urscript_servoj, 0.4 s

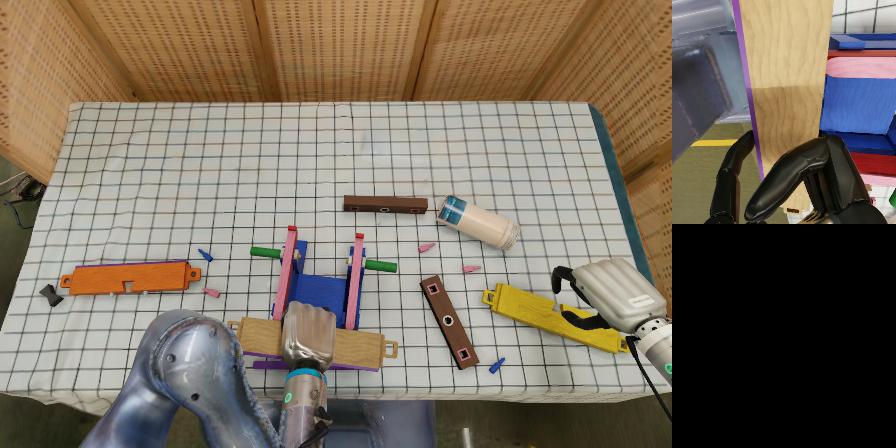R joints 20 -37 3 -102 -93 51 12, 330 -394 202, -9 49 -87, 98 20 1, 29, tips -22 99 109, -40 124 135, -40 85 90, -52 87 72, -66 87 59. L joints -114 -107 -26 -115 -43 108 52, 265 18 141, -16 -15 -98, 98 -14 -14, 63, tips 20 88 122, 39 139 139, 33 85 81, 45 87 64, 61 89 53. Camera 204 -32 850, 37 1 -93, 1 -100 -1
servoj([0.3443, -0.6371, 0.0483, -1.7819, -1.6214, 0.8822, 0.2018]) # right
rq_move(185) # right
set_thumb([-0.022, 0.099, 0.109]) # right
set_index([-0.040, 0.124, 0.135]) # right
set_middle([-0.040, 0.085, 0.090]) # right
set_ring([-0.052, 0.087, 0.072]) # right
set_little([-0.066, 0.087, 0.059]) # right
servoj([-1.9889, -1.8671, -0.4476, -2.0095, -0.7453, 1.8835, 0.8991]) # left
rq_move(100) # left
set_thumb([0.020, 0.088, 0.122]) # left
set_index([0.039, 0.139, 0.139]) # left
set_middle([0.033, 0.085, 0.081]) # left
set_ring([0.045, 0.087, 0.064]) # left
set_little([0.061, 0.089, 0.053]) # left

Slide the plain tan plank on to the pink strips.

rq_move(172) # right
servoj([-1.9714, -1.8271, -0.4414, -2.0002, -0.7433, 1.8308, 0.9342]) # left
rq_move(144) # left
